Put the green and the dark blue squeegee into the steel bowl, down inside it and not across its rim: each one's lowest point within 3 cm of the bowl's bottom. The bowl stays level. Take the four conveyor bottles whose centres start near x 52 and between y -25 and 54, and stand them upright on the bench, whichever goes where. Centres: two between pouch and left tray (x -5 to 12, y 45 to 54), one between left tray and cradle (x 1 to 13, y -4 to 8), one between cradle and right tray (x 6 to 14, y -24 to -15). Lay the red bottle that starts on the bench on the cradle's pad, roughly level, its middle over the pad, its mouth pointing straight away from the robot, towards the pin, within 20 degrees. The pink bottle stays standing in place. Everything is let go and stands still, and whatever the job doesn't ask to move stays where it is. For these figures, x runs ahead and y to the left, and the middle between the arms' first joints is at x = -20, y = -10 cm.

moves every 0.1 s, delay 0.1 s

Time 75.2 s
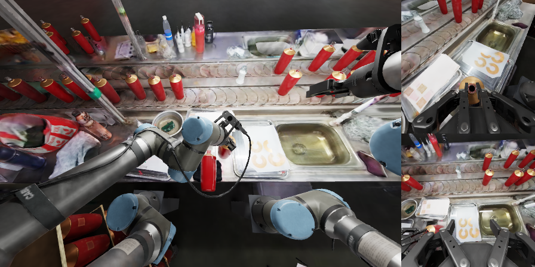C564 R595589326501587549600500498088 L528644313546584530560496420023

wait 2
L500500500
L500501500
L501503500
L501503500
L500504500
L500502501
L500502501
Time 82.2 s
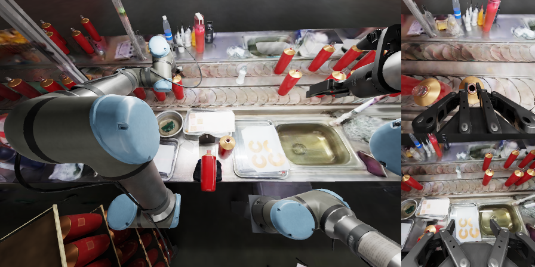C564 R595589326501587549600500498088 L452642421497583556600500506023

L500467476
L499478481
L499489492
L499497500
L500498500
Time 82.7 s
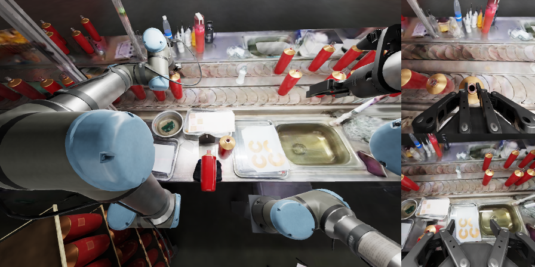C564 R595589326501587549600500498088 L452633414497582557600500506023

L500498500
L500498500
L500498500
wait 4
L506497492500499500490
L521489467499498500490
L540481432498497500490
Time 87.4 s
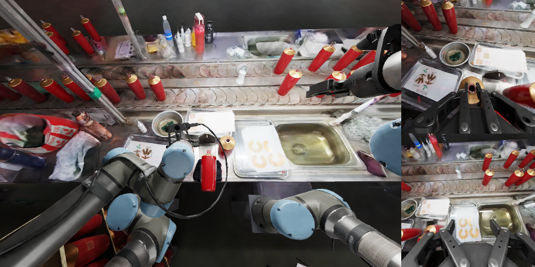C564 R595589326501587549600500498088 L475646308489585552598501519023

L500502500
L500502499
L500503499
L500500500
hold
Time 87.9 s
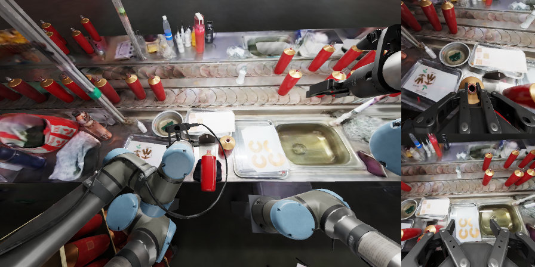C564 R595589326501587549600500498088 L475646308489584552598500519023

L500499500
hold
L500499500500500500531
L500499500501500500531
L500491502501498500531
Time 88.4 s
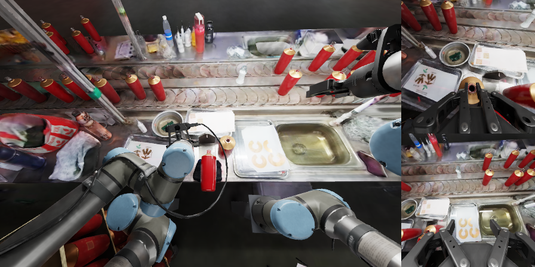C564 R595589326501587549600500498088 L475646308489585552598501519027

L499483504501496500524
L498476512501492500513
L496476519501490500500
L497485515500493500500
L498494506500497500500
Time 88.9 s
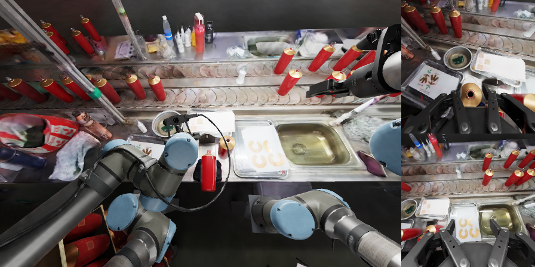C564 R595589326501587549600500498088 L474637313484584552596500529054

hold
hold
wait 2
L500498507
L499491528500498500500
L495483560500495500500
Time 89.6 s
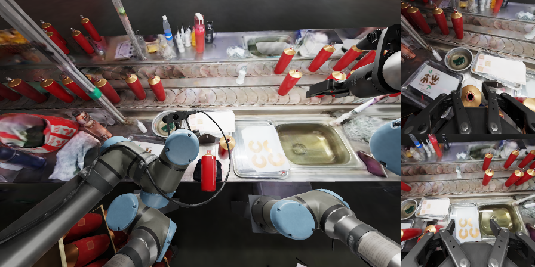C564 R595589326501587549600500498088 L474636315484584552595500530054

L487478592500492500500
L474479617500490500500
L457484634501490500500
L437493642501489500500
L453499591501493500500
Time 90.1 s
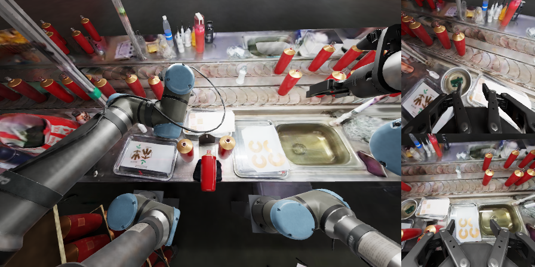C564 R595589326501587549600500498088 L462628362477583550591500542054

L443505586501493500500
L431511586501493501500
L406516606501491501500
L419518577501494501500
L445513547501496500500
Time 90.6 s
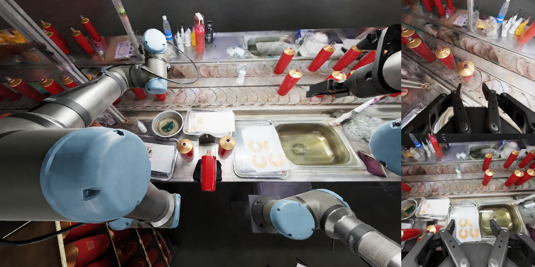C564 R595589326501587549600500498088 L431632405470582548585500553054

L474507520
L494502505
hold
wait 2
L497509506
L491525515
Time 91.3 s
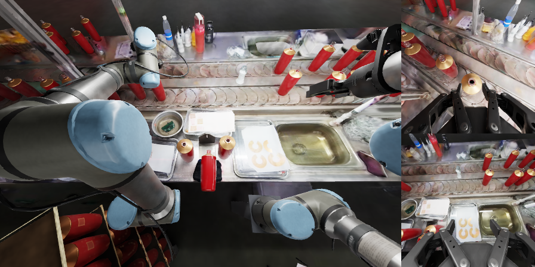C564 R595589326501587549600500498088 L421634414469582548583500555054

L489532519
L493521512
L498506504
hold
hold
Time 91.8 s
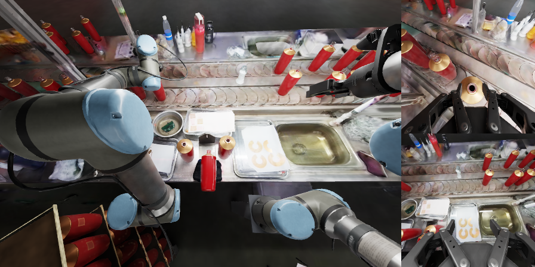C564 R595589326501587549600500498088 L418643418469582548583500555054

hold
L500499500500500500460
L500499500500500500460
L500499500500500500460
L500499500500500500460
L500499500500500500474
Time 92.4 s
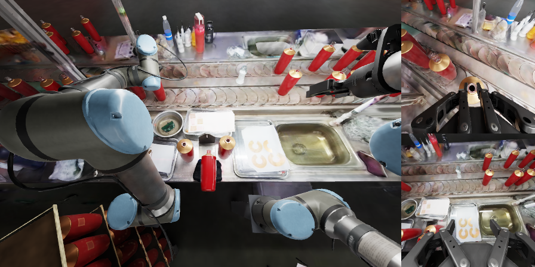C564 R595589326501587549600500498088 L418643418469582548583500555024

L500499500500500500476
L500499500500500501476
L500499500500500501476
L497491495
L496483490
L489472476
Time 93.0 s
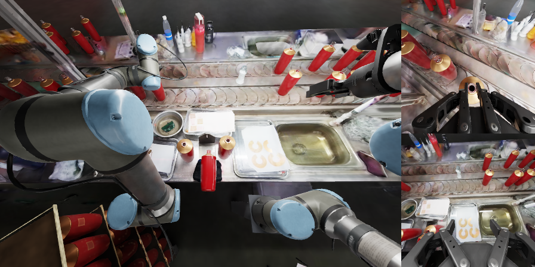C564 R595589326501587549600500498088 L417641418468582548583500555023

L484467467
L480464459
L481464459
L481466457
L481467458
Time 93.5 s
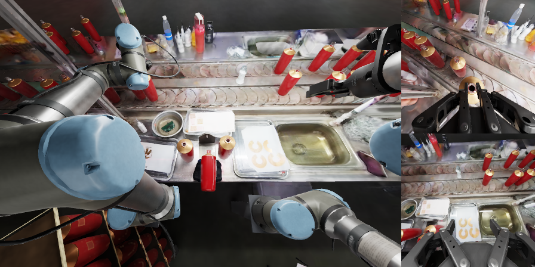C564 R595589326501587549600500498088 L410625402468582548583500555023

L480468457
L480468457
L480468457
L480468457
L482472462
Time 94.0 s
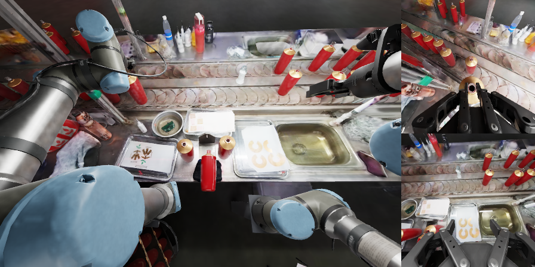C564 R595589326501587549600500498088 L401610383468582548583500555023

L484476466
L491487481
L496495491
hold
hold
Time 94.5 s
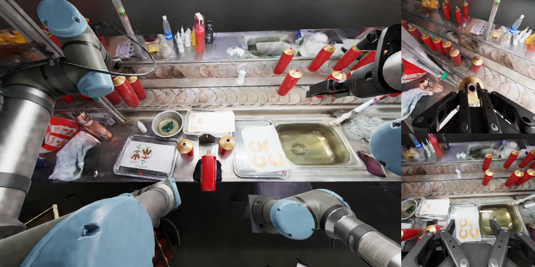C564 R595589326501587549600500498088 L396602372468582548583500555023

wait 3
L484505485499493499490
L447515445498475499490
L410526392498453500490
L432520413499463501490
L441523400499460502490
L453525399499460502490
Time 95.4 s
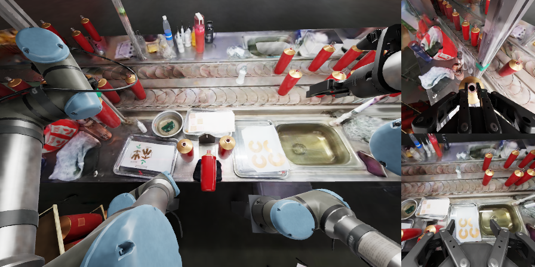C564 R595589326501587549600500498088 L372610343451583528551502586023

L454526391499458502490
L482512449500480501490
L496502487500495501490
hold
hold
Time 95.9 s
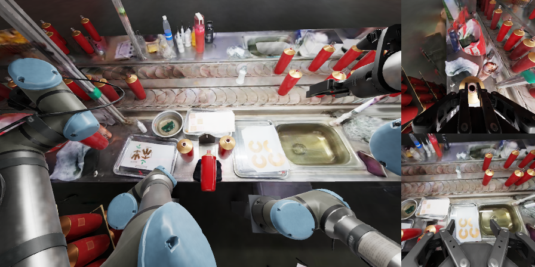C564 R595589326501587549600500498088 L360617314443582506515503599023

hold
hold
L493517487500493500490
L482554457499478500490
L478586426499464500490
L485579428499467501490
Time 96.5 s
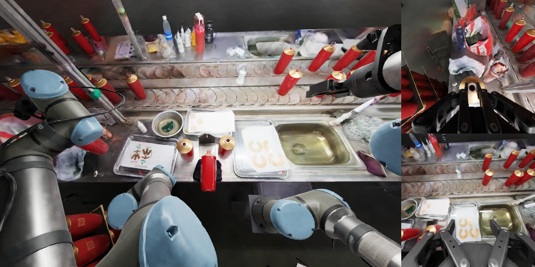C564 R595589326501587549600500498088 L356628305442582496499504600023

L495541460499482501490
L498510489500495500490
hold
hold
hold
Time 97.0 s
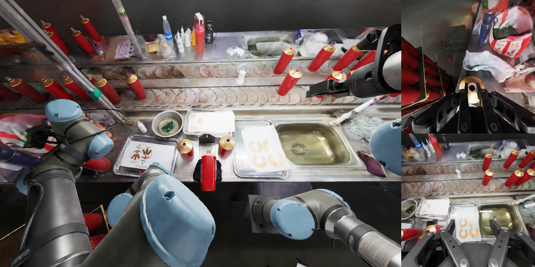C564 R595589326501587549600500498088 L354643291445581483477504597023

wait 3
L500501500
L500502500
L500503500
L501504500
L501504500
L500503500
L500503500
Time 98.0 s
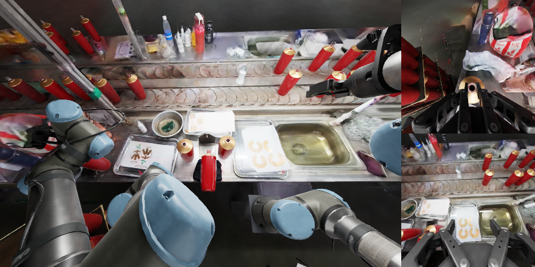C564 R595589326501587549600500498088 L354644291444581483476504597023

L500502500
L501503500
L501502500
L501503500
L500502500
L500503500
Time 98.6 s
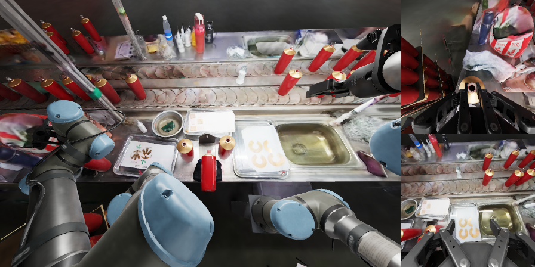C564 R595589326501587549600500498088 L354645291444581483476504597023

L500503500
L501503500
L501503500
L501503499
L501503499
